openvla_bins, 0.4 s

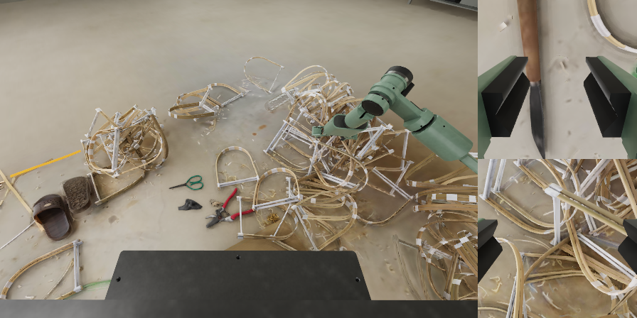R 336 -83 845, 8 12 99, 99 11 -9, 75. L -849 422 675, 1 63 78, 99 12 -11, 39. Base. Camera 899, 0 -66 -75

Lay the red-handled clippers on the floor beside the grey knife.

128 128 128 128 128 128 255 201 99 145 134 137 133 134 128 128 128
